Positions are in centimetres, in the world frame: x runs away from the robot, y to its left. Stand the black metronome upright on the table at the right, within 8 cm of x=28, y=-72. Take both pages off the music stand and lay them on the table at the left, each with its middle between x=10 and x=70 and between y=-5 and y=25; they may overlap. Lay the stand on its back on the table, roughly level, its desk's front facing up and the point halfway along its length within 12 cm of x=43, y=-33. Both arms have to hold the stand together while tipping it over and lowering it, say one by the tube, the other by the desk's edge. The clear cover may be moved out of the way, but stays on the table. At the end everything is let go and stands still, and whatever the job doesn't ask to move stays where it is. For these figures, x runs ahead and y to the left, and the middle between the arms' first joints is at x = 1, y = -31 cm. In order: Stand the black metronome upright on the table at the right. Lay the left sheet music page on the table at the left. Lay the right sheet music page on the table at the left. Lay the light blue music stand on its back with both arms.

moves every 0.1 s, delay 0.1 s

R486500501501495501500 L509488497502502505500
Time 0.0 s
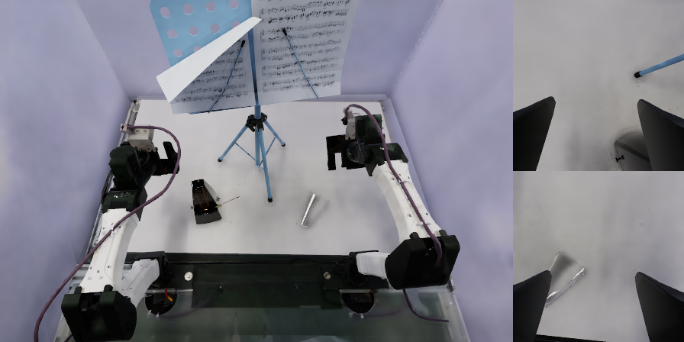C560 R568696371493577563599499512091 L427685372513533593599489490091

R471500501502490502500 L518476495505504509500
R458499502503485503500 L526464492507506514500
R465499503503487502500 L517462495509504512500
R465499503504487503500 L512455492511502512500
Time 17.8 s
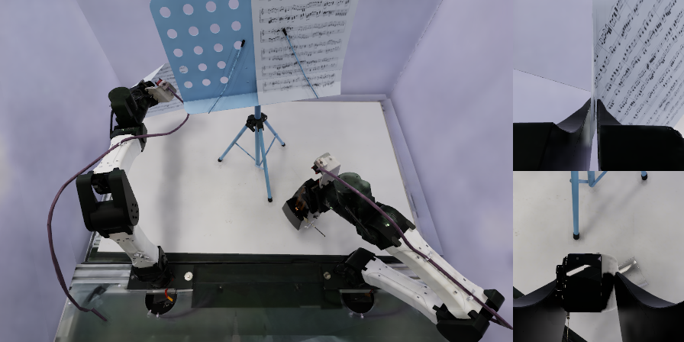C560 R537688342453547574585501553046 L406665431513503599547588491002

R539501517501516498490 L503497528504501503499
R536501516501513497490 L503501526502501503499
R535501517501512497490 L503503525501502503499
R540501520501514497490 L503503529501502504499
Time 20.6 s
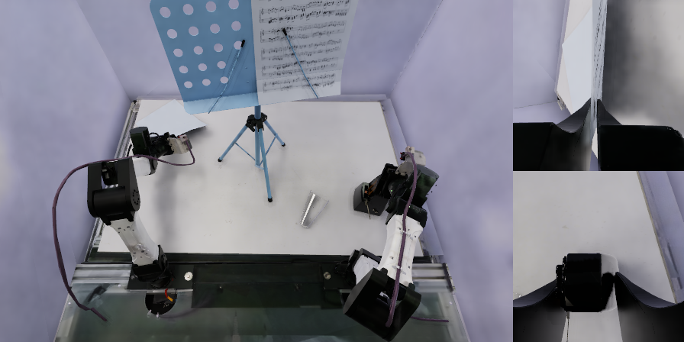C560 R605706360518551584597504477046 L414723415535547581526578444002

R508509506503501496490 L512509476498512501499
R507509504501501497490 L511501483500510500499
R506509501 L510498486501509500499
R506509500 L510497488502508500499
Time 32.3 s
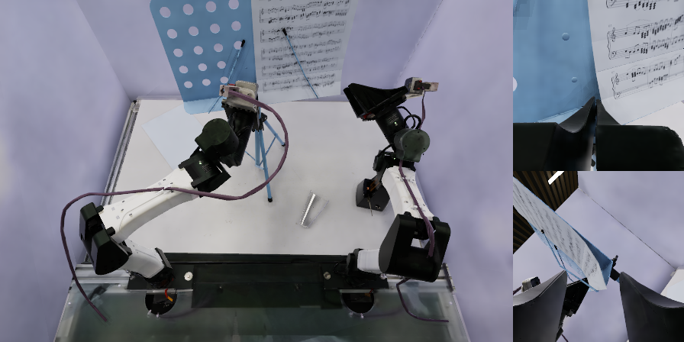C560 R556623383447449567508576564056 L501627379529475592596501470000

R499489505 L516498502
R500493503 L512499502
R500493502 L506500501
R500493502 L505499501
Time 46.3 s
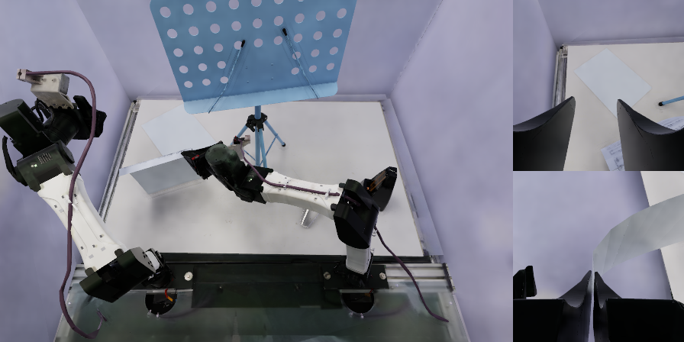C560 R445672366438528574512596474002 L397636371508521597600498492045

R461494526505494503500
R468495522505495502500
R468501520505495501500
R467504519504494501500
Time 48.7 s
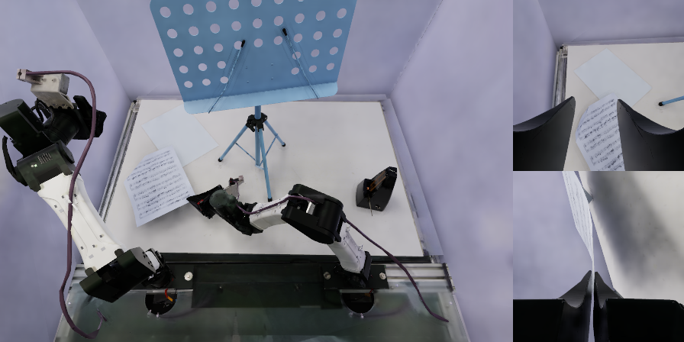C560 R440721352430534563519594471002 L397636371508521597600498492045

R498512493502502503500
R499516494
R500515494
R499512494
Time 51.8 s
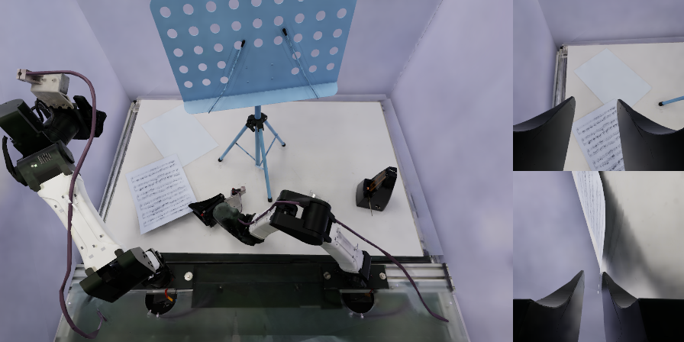C560 R441729348430531565516595472019 L397636371508521597600498492045

R520483484
R521466488506501499500
R522457493510502498500
R521468495509502496500
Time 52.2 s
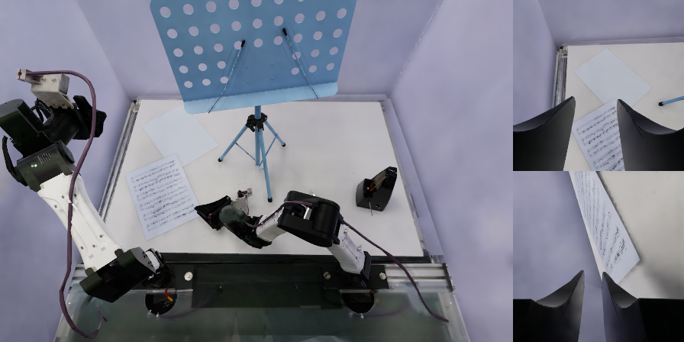C560 R448727345431532565518594473019 L397636371508521597600498492045

R525470500513502492508
R527474504516502488508
R527483504515502486506
R530477508517503485505
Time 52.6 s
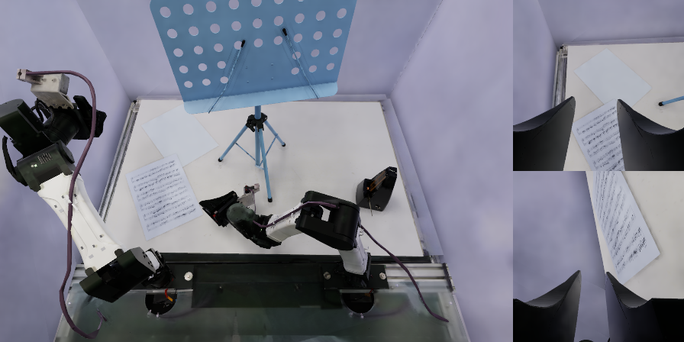C560 R455716345434527570522596484026 L397636371508521597600498492045

R532474512519504485505
R531481510516504485500
R531481512516504485506 L512509500501502500500
R530482511515504485505 L524518501502505500500
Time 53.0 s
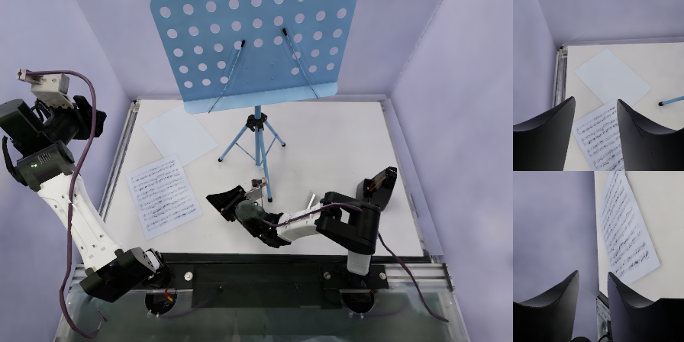C560 R462707347438521576530595498032 L397637371508521597600498492045

R532483511516504484500 L534525500503506500500
R526488508512503487500 L528512501504505500500
R525487509512503487505 L525508502506504501500
R526488508513503486505 L524509505506504500500
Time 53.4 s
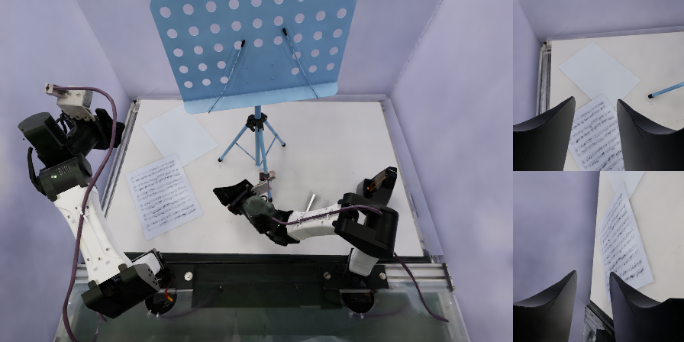C560 R468701350442516579538592508035 L406645370515521597599497485045

R530486509514504485500 L532521505504505499500
R525488508512503488500 L525513504504504499500
R525486508512503488506 L524511504505503500500
R526488508513503486506 L524511505506503500500
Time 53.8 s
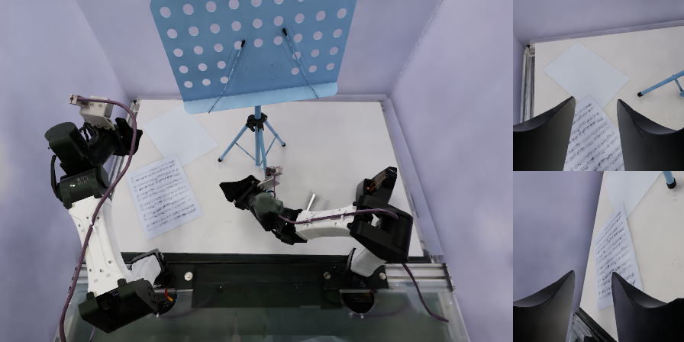C560 R475695353445511583546587519041 L416652370522519596598497479045

R530484509514504485500 L532519505505504499500
R524487507512503488500 L524512504504503499500
R524487507512503488505 L522510504505502499500
R525490507512503486505 L523510505506502499500
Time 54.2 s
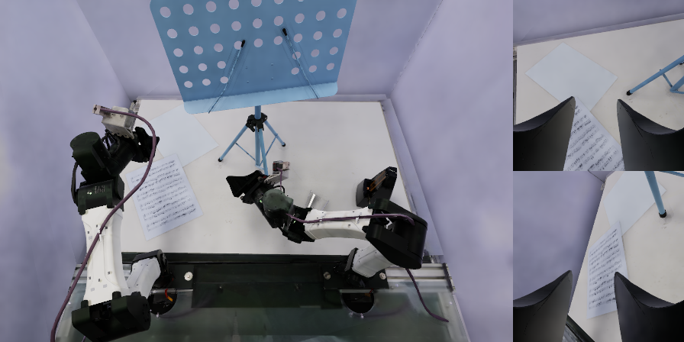C560 R481690355448506585552581526045 L425659370528518594596497472045

R529486508514504485500 L531519505505504498500
R523486507512503489500 L524512504504503498500
R522485507512502488505 L522510505505502498500
R522487508512502487505 L523509506506502498500
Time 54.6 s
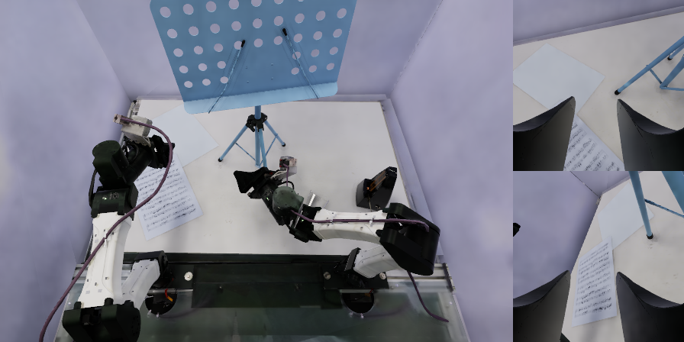C560 R487685357451500587560573533050 L434666370534516593594496466045

R524484510514502487500 L532517505506504498500
R518487506511501489500 L525511504505503499500
R515488505512500489505 L523509505506501498500
R513488506513499488505 L524507506507501498500
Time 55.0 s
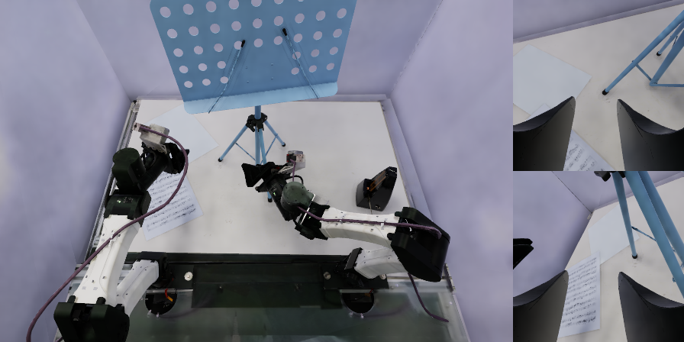C560 R494679361455495589568563537054 L444674370540515591592497460045

R516484508515500487500 L532515506507504497500
R513485506512500490500 L524510506506503498500
R511483505513499491500 L522510510506502497500
R509483507514499490500 L525509512506502497500
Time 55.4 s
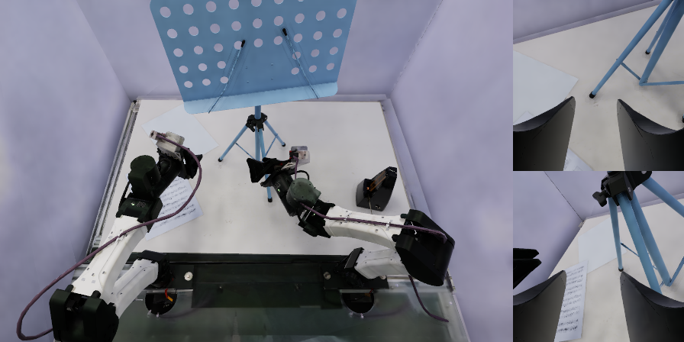C560 R498676364456490589574552542058 L453680370545512589589498455045

R511481511516500488500 L534515512506504497500
R508484507513500491500 L526511509505503498500
R505482508514500491500 L525509509506503497500
R504480509515500490500 L527507509508503496500
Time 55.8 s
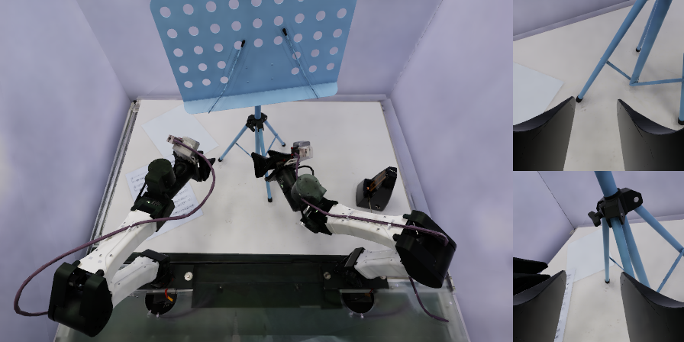C560 R502673368457485589579541545058 L462687372550511586586498450045

R505477514517501489500 L536513508507506496500
R503482512514501491500 L527511506505504496500
R499480513515500491500 L526507507506504496500
R497477514516499491500 L527504508509504495500
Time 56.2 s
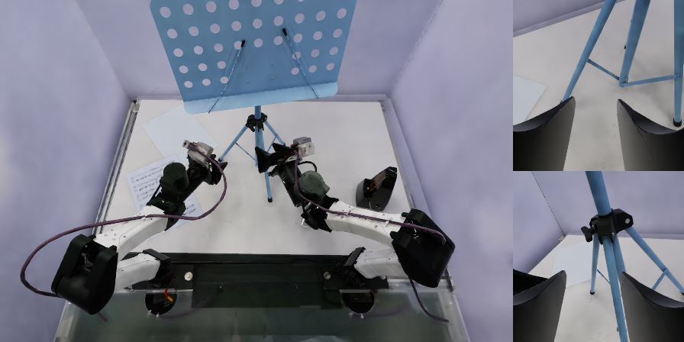C560 R504670372458479588584528546058 L470695373555509583583498444045

R498474516517500491500 L534510508508506495500
R498476513515499493500 L527511505506505496500
R497477509514499494500 L522504505506504495500
R496478508513498494500 L519494506508504494500
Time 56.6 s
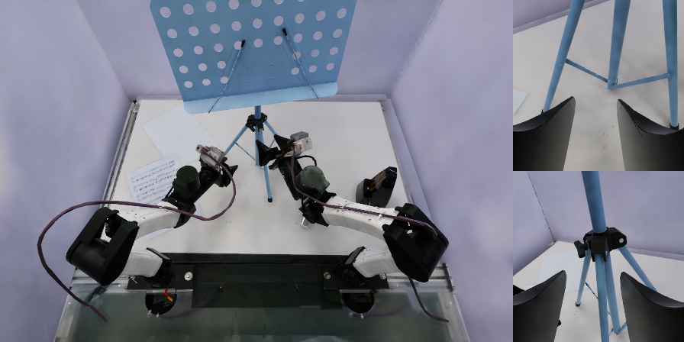C560 R505667377457472586587515548058 L479702375561506579579499439045

R497479508512499495500 L520497506507504495500
R497481507511499495500 L519501506505504496500
R497483505509499496500 L517497505505504496500
R496485504508499496500 L515493505505503496500
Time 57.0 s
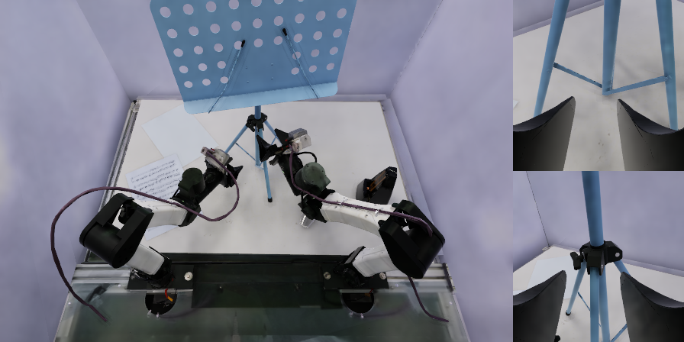C560 R505664379457469585587508548058 L483705376563504578578499437045

R497486504508499497500 L515491504505503496500
R497487504507499497500 L516491504505504496500
R497488505507499498500 L516492505505504497500
R497487505507498498500 L516492506505504497500
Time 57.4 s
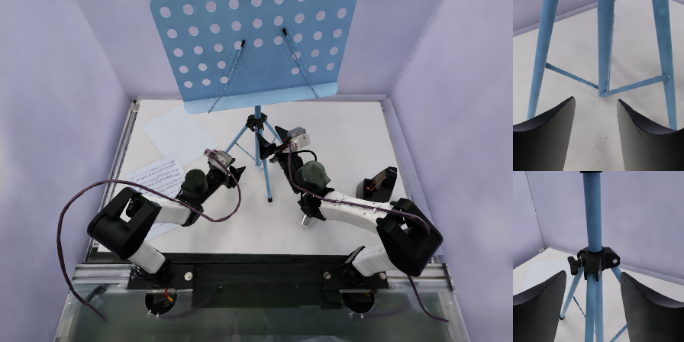C560 R505663380456467583588503547058 L485707377564502577577499436045

R497487503506498499500 L515490504505503497500
R497488501505498499500 L513488503504503497500
R496488500504498499500 L511487502504503497500
R496488500504498500500 L508488503504502497500
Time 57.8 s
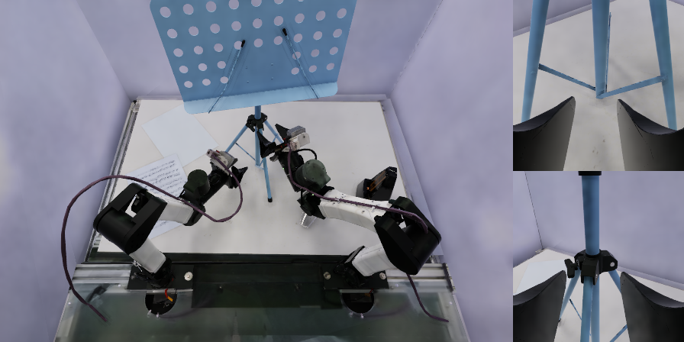C560 R506663381456466583588501548058 L487708377565502576576500435045

R496489500504498500500 L508488503504502497500
R497492500503499500500 L508489503503502497500
R498496500 L507491503502502498500
L506495501
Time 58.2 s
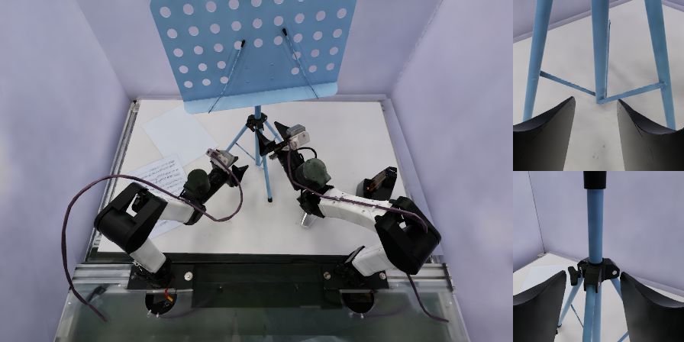C560 R505660381455463581587500549058 L488705378565498576576500435045

L504499500
L502502499
L500502499
hold
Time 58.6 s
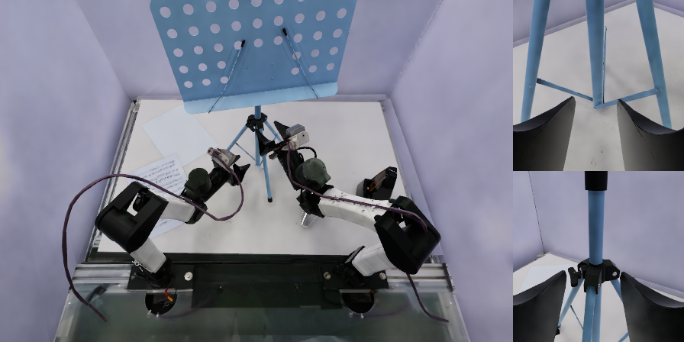C560 R505660381455463581587499549058 L489705378566497575575500434045

hold
R496495509 L507500509
R492491518 L515500519
R488488524 L521500527
R488492524 L521504526
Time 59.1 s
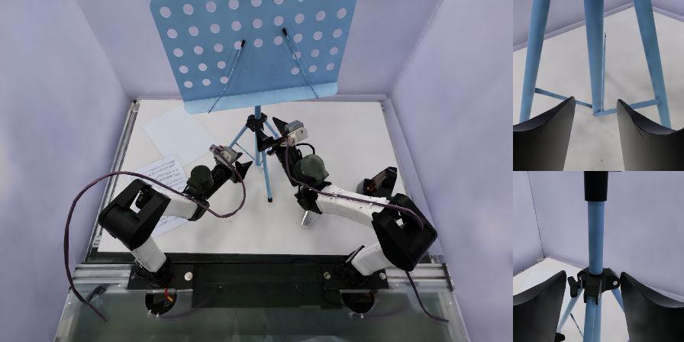C560 R503656384456460580588500548058 L492703381567495574574500433045

R488498521497499498500 L516507521498499502500
R492505514496498497500 L509508513497498502500
R493507512496498497488 L506508511497498502500
R493508510496499497488 L505508511497497502500
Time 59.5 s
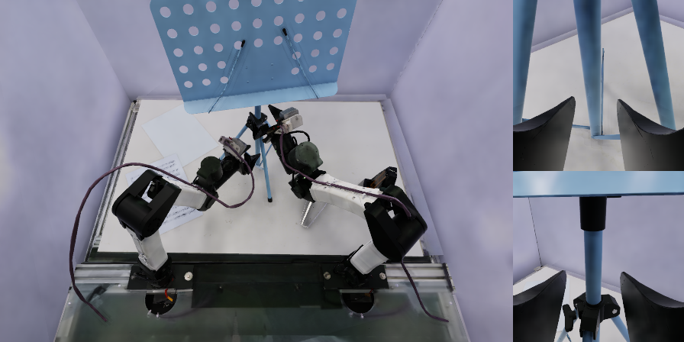C560 R500652390456459580588499548057 L498702387568495573573500432045

R492506511496499498491 L505507512498497502500
R492506510496499498500 L504508511497497502500
R494507509496499498500 L503508510497497502500
R496507507496499498500 L501508509497497502500
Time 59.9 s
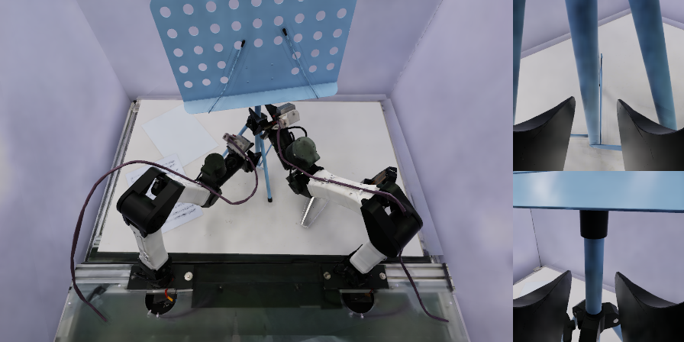C560 R498651393455459580588499548047 L501702390568495573573500432045

R496507507496499498495 L501508509498497502500
R496507507496499499495 L501509508497497502500
R495507507496499499500 L501508508497497502500
R496508506496499499500 L500507506498497502500
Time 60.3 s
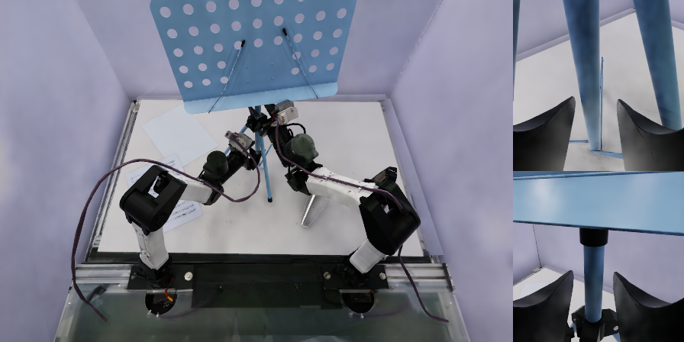C560 R497650395455459580587498548042 L502703392568495573573500432045

R497509504496499499500 L498507505498497502500
R498509502496499499500 L497508504498497502500
R499509502496499499500 L497508503498497502500
R499509502496499499500 L497507503498497502500
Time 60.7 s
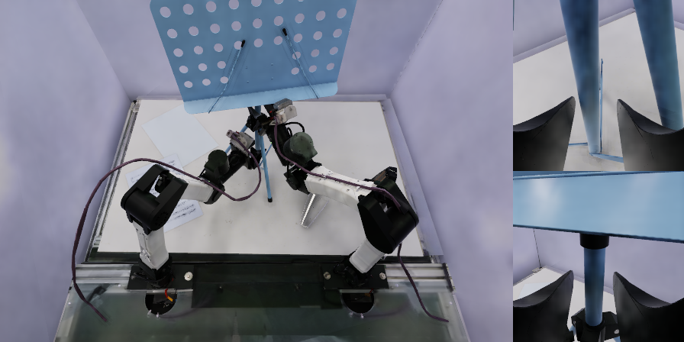C560 R497650395455459580587498549042 L503703392568495573573500432045

R499509502496499499500 L497507503498497502500
R499507502496500499500 L497506503498497502500
R499505501 L498505503
R500503500 L498503502
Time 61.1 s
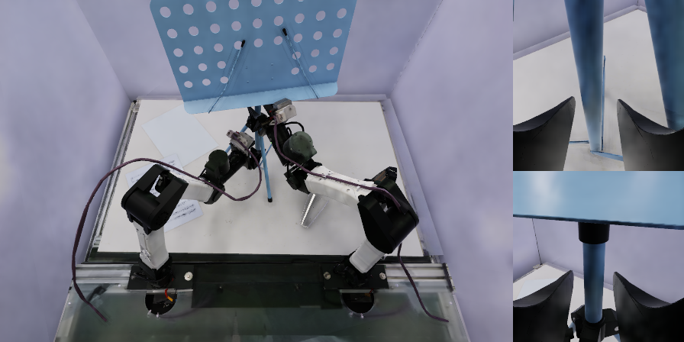C560 R497652396454462580587499549042 L502704393567497574574500433045

L499501501
R501498499
R501497499
R501497499
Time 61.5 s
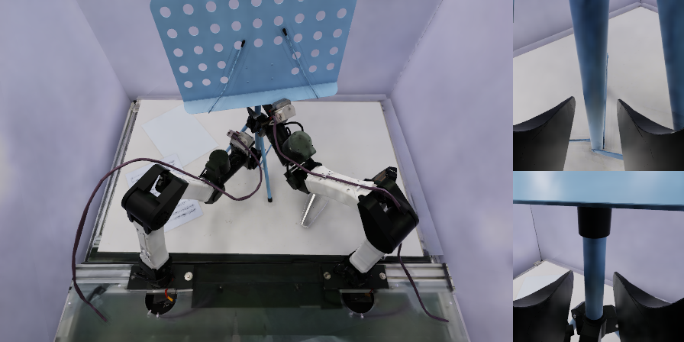C560 R497653396454464581587499549042 L502705393566498575575500434045

R501497500
R501497500
R502497500
R501497500
R501497500
R501497499
R501497500
R501498499
R501498499
R501498499
hold
R501498499
R500498499501500501460 L500499500500500499460
R500498499501500501460 L500499500500500499460
R501498499501500500473 L500499500500500499468
R501498500501500500483 L500499500500500500483
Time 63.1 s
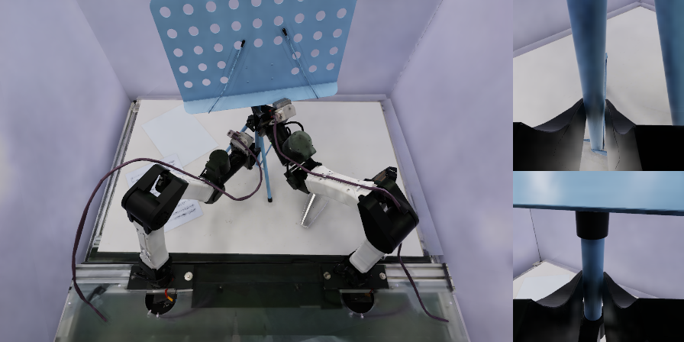C560 R497653396454464581587499549018 L502705393566498575575500434018

R501498499501499500483 L500499500500500499483
R500498499501499501483 L500499500500500499483
R500493499499499500490 L500493498
R500487499498500500490 L500487496498500499490
R500480500495500500490 L500480491495500499490
R500473501492501500490 L501473486492501499490
R501467502489501500490 L502466479487501498490
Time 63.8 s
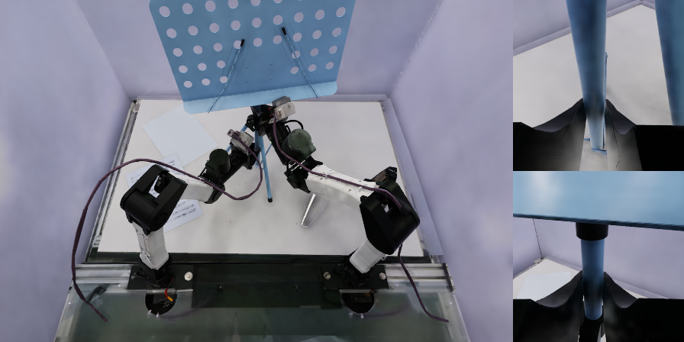C560 R496653397453468582587500550019 L502704393566501575575499434018

R505462502487503501490 L504460474486502497490
R508461501485505502490 L506456468483503496490
R510460501483506502490 L507453465483504496490
R512461500483506502490 L507451463482504495490
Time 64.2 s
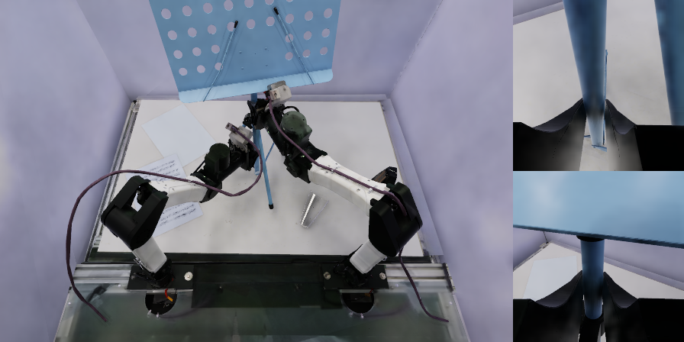C560 R494651398452486587587507549019 L501701386565517574576485436019

R512462500483506502490 L506449463482504495490
R510469501483506503490 L505454464482503495490
R507479502482505503490 L502461465481503495490
R504494503481505503490 L500472466480502495490
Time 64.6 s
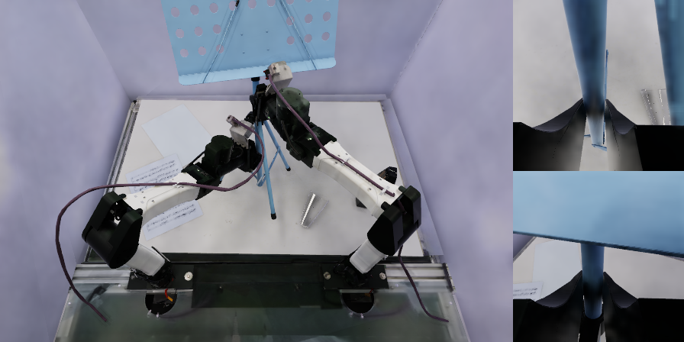C560 R496647398456508589589515543019 L503693375568532566573470439019

R504503504480505503490 L500479467479502495490
R503509504480505503490 L499482469479501495490
R503509504481505503490 L499480472480501494490
R503509504483504504490 L498479475481500494490
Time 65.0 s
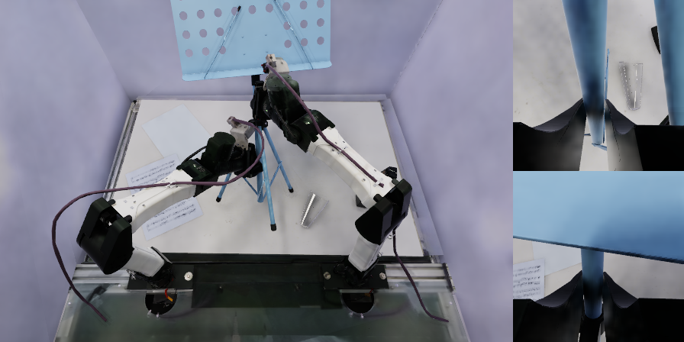C560 R496659399461537584592524532019 L503695363570550551572452450019

R504509504484504504490 L498479478483500493490
R504511505485505504490 L499481481484500493490
R504514506486505503490 L500483485484500493490
R504502507492505504490 L500480494491499494490
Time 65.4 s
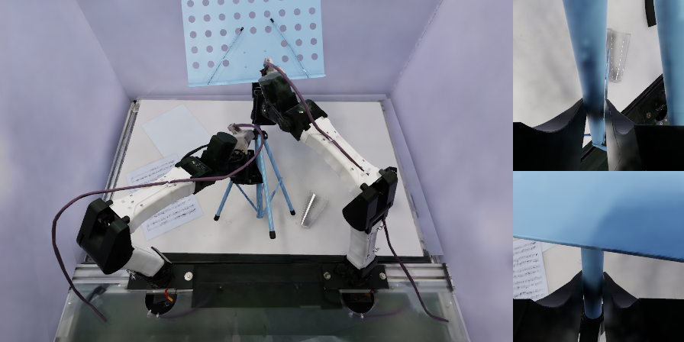C560 R497670398463556574593529524019 L503697354571560537571440462019

R504503510494505504490 L500483499492500494490
R504506511494504503490 L500488503493500494490
R502499511497503503490 L500489507496500495490
R500505511496502503490 L500494507495500495490
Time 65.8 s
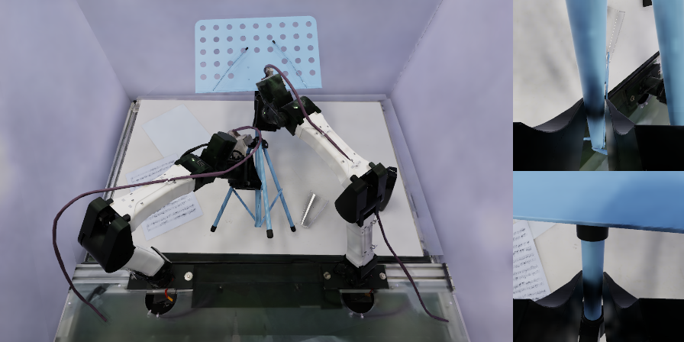C560 R498682398467569564594532514019 L502698349572564525569433473019

R500509510496502503490 L499498507494500496490
R499507510497502503490 L500499508495500496490
R498511511496502503490 L499503509495500496490
R498515510495501503490 L499506509494500496490
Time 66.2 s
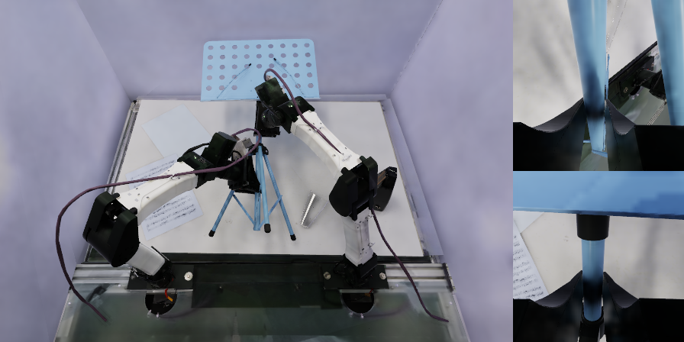C560 R499693398470578555594532507019 L502701347573566516568429483019

R497516510495501503490 L498508509494501496490
R496518509495501503490 L498511508493501497490
R496520508494500503490 L498514508493502497490
R496517507495500503490 L498514507494502497490
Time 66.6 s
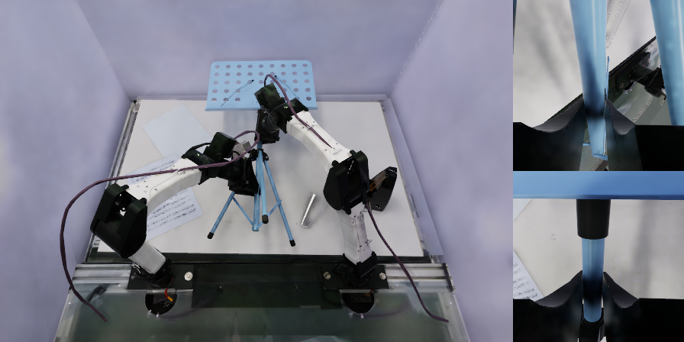C560 R500708399472585544595531499019 L502706348574567507567426494019

R495519507495500503490 L498516507493502497490
R494520506494499503490 L497516507493502497490
R495514506496499504490 L498515507495502497490
R495516507495499504490 L498517508495502497490
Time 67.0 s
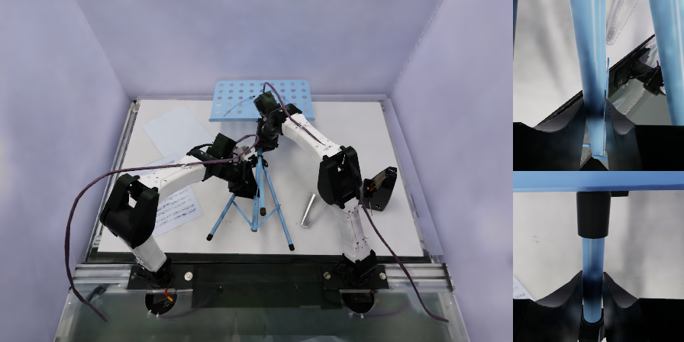C560 R500720399474590535595530494019 L501712348574567499567426503019

R495514508496499504490 L498516509496502497490
R495507509499499504490 L498513509497502496490
R494504510500499504490 L498512509498502496490
R494498511502499504490 L498510509500502497490
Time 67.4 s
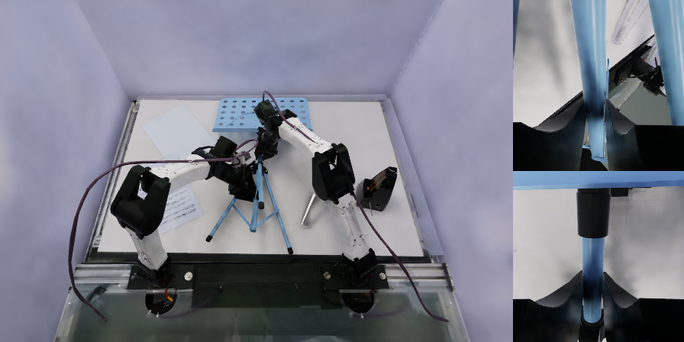C560 R500734397475594524595528488019 L501719348575566492567426511019

R494495511502498504490 L499508509501502496490
R494496509501498504490 L499506507499502496490
R494497506500498504490 L499505504498502496490
R495496503500498504490 L499502502497502496490
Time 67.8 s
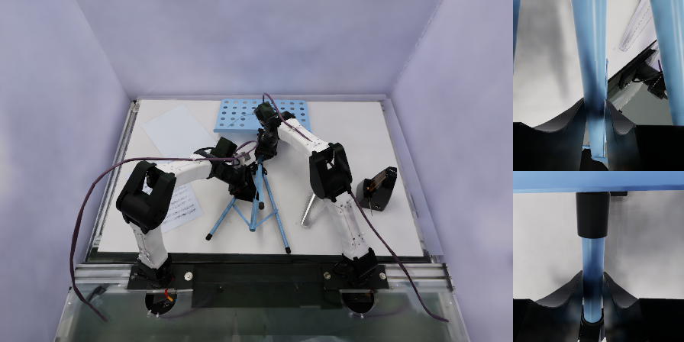C560 R500736400475593525595529488019 L500723350574566492567426510019

R494498501499498503490 L499502501496502496490
R494500501498498503490 L499503500496502497490
R494503500498498503490 L499504500495501497490
R495506499497498503490 L498506499495501498490
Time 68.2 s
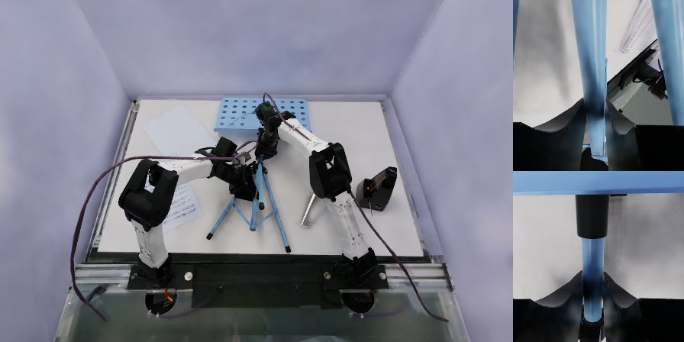C560 R500737401475593526595529488019 L501724351575565491566425509019

R494506497497498503490 L498505498495501498490
R494505497497498503490 L497505497496501499490
R494505497497498503490 L497505497496500499490
R494505497497498503490 L497505497496500500490
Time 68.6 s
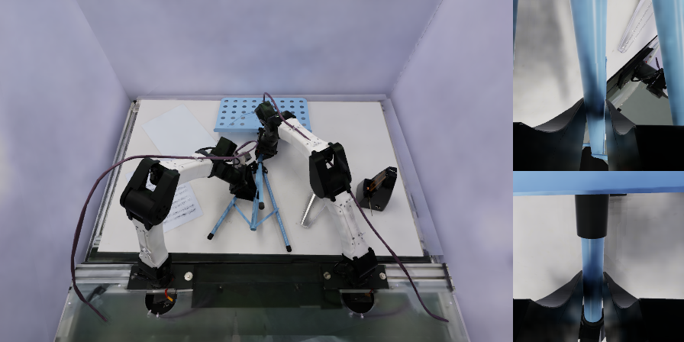C560 R500737401475593526595529488019 L501724352577564490564424509019

R494505497497498503490 L497505497496500500490
R494505497497498503490 L497505497496500500490
R494505497497498503490 L497505497496500500490
R495505497497498503490 L497504496497500501490
R496505497498499502490 L497504496497500501490
